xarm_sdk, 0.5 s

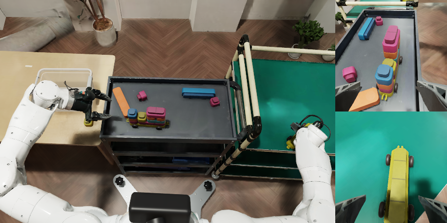R 459 -661 152, 45 -42 -79, -70 -72 -1, 62. L 470 243 298, 16 -77 -62, -98 -17 -4, 67. Camera 8 -3 1199, 45 0 -89, 4 -100 3
right.set_servo_cartesian([458.9, -660.6, 152.1, -179.1, -38.1, -44.9])
right.set_gripper_position(710)
left.set_servo_cartesian([469.8, 243.5, 298.0, -176.5, -51.7, -82.9])
left.set_gripper_position(759)

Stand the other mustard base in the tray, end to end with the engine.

right.set_servo_cartesian([459.5, -669.4, 137.2, -179.9, -38.1, -48.0])
right.set_gripper_position(721)
left.set_servo_cartesian([469.8, 243.7, 297.7, -176.5, -51.7, -82.9])
left.set_gripper_position(772)
